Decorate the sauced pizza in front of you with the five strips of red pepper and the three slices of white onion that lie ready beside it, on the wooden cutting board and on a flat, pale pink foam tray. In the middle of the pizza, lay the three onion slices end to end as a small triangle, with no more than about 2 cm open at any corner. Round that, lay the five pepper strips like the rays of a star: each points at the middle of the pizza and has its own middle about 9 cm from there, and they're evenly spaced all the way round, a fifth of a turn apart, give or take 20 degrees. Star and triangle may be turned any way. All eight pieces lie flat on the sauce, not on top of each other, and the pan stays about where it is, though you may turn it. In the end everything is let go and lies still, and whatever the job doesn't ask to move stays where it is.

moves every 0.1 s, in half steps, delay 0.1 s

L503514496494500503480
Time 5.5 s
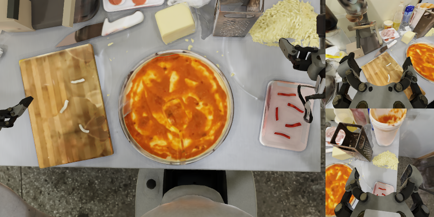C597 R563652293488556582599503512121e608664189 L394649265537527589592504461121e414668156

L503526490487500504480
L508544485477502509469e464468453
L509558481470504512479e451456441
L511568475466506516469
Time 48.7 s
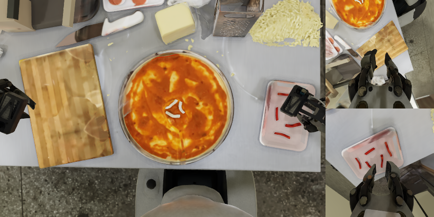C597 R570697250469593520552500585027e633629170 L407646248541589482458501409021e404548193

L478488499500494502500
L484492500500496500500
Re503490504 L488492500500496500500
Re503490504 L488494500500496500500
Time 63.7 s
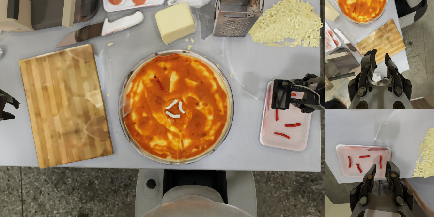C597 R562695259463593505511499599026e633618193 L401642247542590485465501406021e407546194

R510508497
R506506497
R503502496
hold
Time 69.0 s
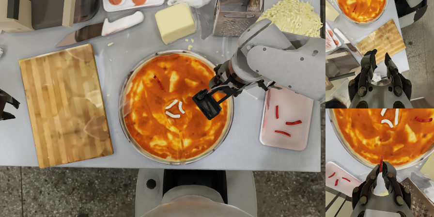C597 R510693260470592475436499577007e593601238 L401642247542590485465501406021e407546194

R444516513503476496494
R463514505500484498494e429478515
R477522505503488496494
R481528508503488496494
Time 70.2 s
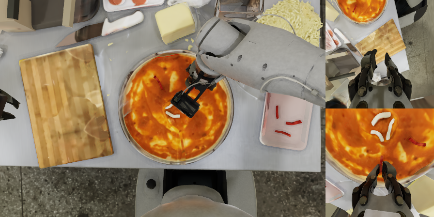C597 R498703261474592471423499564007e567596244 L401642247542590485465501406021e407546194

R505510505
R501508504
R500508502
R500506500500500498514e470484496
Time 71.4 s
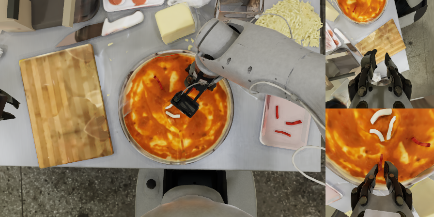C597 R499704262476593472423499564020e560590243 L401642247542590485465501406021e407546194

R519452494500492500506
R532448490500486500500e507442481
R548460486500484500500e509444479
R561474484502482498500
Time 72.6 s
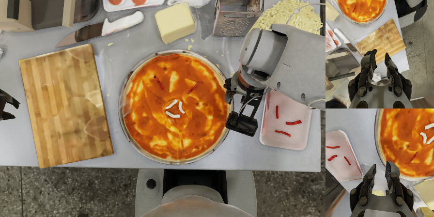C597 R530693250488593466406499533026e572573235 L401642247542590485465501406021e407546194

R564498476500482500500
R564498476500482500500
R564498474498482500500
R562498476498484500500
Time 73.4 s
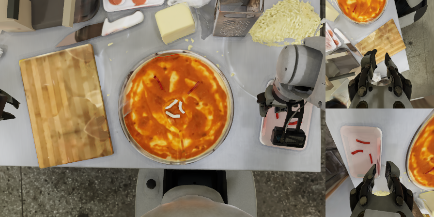C597 R553694242496593464400499509026e582569230 L401642247542590485465501406021e407546194

R526500489498494500500
R519504490498494500500
R515508492
R515508492500496500500
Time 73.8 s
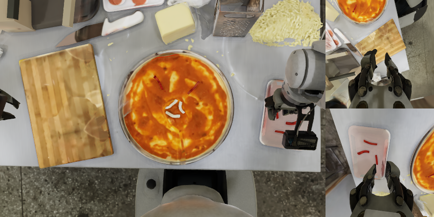C597 R557694241497593464400499505026e584568229 L401642247542590485465501406021e407546194

R513508492
R511508493498496500500
R511508493
R511508493500496500500
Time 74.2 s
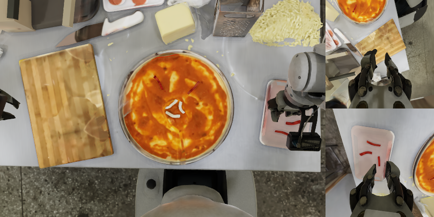C597 R559696240498593463400499503026e584569230 L401642247542590485465501406021e407546194

R509506495
R505502495
hold
hold
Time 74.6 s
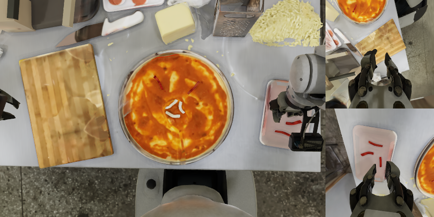C597 R560696239499593464400499501026e584570230 L401642247542590485465501406021e407546194

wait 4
R500512502
R501526508
R500532512500498500500
R500532512
R499528508
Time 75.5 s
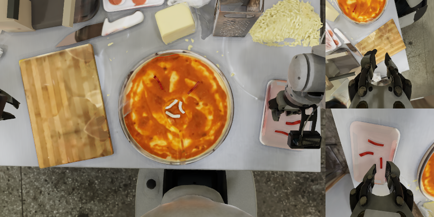C597 R561702241499593463400499501026e584573232 L401642247542590485465501406021e407546194

R497524504
R498518502
R498512502
R497506504500498500474
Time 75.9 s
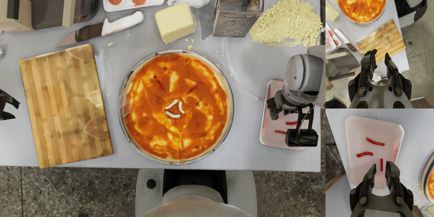C597 R561706241499593463400499501026e584576234 L401642247542590485465501406021e407546194

R497502504500498500474
R498500502500498500487
R498500502500498500494
R498500502500500500494
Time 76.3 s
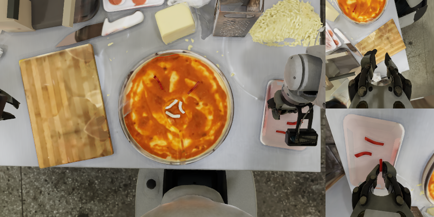C597 R561706241499593463400499500007e583577235 L401642247542590485465501406021e407546194

R498500502500500500494
R498490502
R498480500
R500466502
R500458500
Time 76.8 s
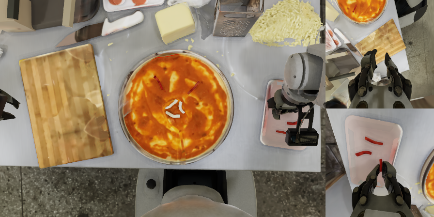C597 R561702241499593462400499499007e583575234 L401642247542590485465501406021e407546194

R500474502
R502490500
hold
hold
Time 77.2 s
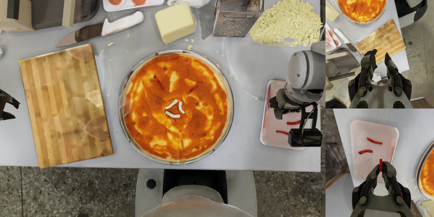C597 R561699241499593463400499499007e583571231 L401642247542590485465501406021e407546194

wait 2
R494484497
R486468496
R461470493
R439480488502502500494
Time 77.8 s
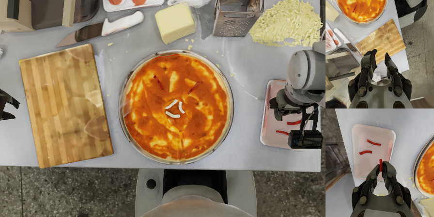C597 R557695240499593463400499501007e582569230 L401642247542590485465501406021e407546194

R430490483
R432496483
R432500483500500500494
R432502481
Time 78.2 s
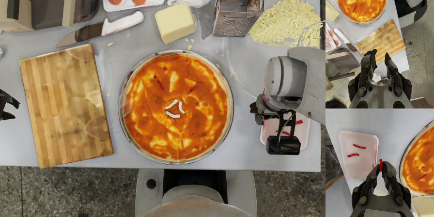C597 R543693237498593463400499503007e577568231 L401642247542590485465501406021e407546194

R430502481
R430500481500500500494
R430500483
R431502485500502500494e474516513
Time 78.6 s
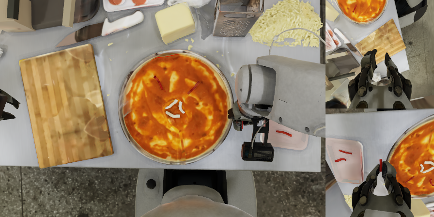C597 R529693233498593463400500504007e571570233 L401642247542590485465501406021e407546194

R430502483e472518514
R428502482
R430502483502500500494
R430502483
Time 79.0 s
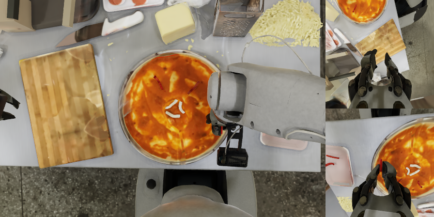C597 R516693230497593463400500507007e564573235 L401642247542590485465501406021e407546194

R430502483500500500494
R430502483500502500494
R430502483
R430502483e442508494
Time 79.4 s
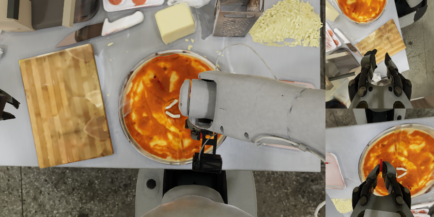C597 R502693226497593463400500509007e555575236 L401642247542590485465501406021e407546194

R430508483500500502494e440512494
R432514483502502500494
R457510488
R469518490
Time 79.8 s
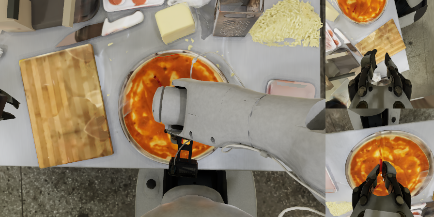C597 R490695223496593463400500510007e545578235 L401642247542590485465501406021e407546194

R469526494
R469528490
R481520493e493528509
R490518497e500526512
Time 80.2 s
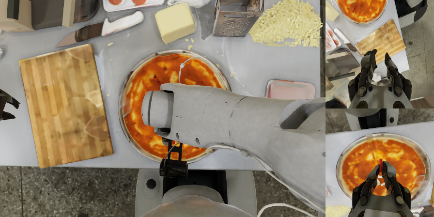C597 R485699222497593464400501510007e541582236 L401642247542590485465501406021e407546194

R490518499
R492518499
R494516499
R496510499
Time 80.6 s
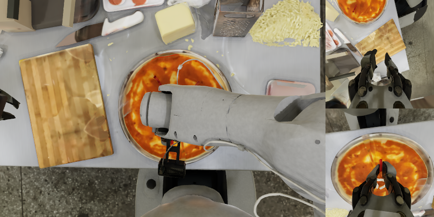C597 R484702221497593463400500510007e541586237 L401642247542590485465501406021e407546194

R498510502
R498514502
R498512502e507516509
R498510502e509516509
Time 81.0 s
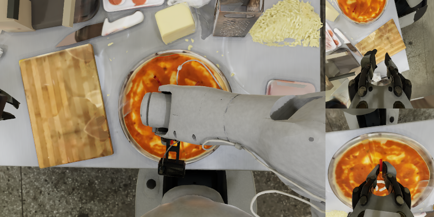C597 R484704222497593464400501509007e541587238 L401642247542590485465501406021e407546194

R496508499
R498504502500502502514
R498500502500502502510
R498500502500500500507
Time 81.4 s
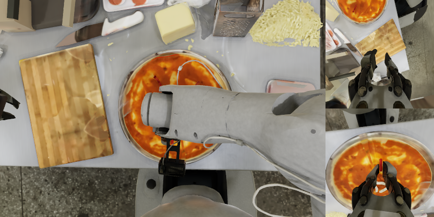C597 R484705222496593463401500510016e542589239 L401642247542590485465501406021e407546194

hold
hold
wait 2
R502480500500502500510
R504460501502504500510
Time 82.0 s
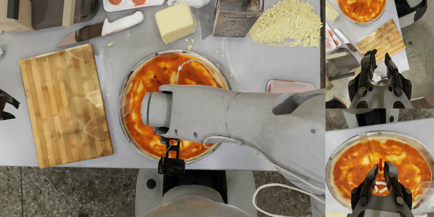C597 R484704221496593463401500511020e543587238 L401642247542590485465501406021e407546194

R521450507502514500506
R539448507502522500500
R557460512504524501500
R563474512504524501500
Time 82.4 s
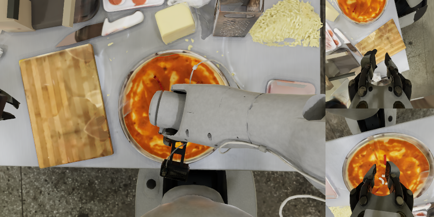C597 R490695222491593465403499523025e551579237 L401642247542590485465501406021e407546194

R571488513502526498500
R573494512502528498500
R573496510504530499500e556468485
R573496510504530499500e559472484
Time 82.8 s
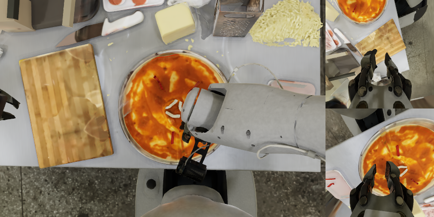C597 R501694225486594469408500540025e561573236 L401642247542590485465501406021e407546194

R575498510502530498500
R573498510502532498500
R571498509502532498500
R571498509502532498500
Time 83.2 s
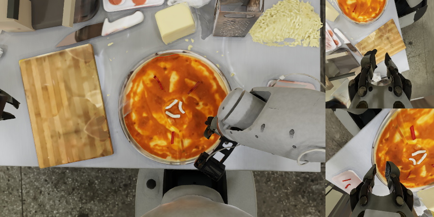C597 R517694227481595476420499561025e575569231 L401642247542590485465501406021e407546194

R571498509502532498500
R571498509502532498500e576498472
R569498509502532498500e579500470
R568496507500534500500
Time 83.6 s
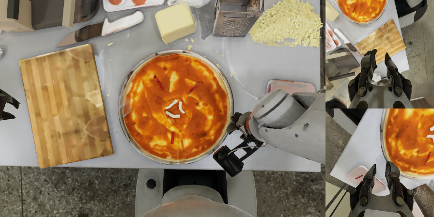C597 R530694230478596481434500575025e586567227 L401642247542590485465501406021e407546194

R569496509500532498500
R569498509502532498500
R567498509502532498500
R570498507502532498500
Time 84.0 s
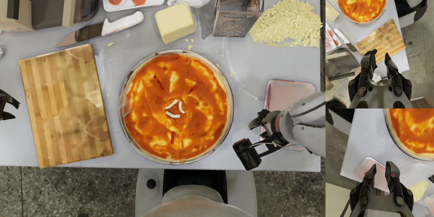C597 R545694233476596488455500589025e599566218 L401642247542590485465501406021e407546194

R569498511502530498500e559506451
R567500509500528498500e555508453
R538498505500518500500
R533498506502514500500
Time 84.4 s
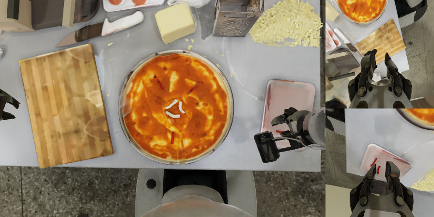C597 R557694235476597493471500596025e608566211 L401642247542590485465501406021e407546194

R539500507502514498500
R538500505500514498500
R527500506500510500500
R522504505500510500500
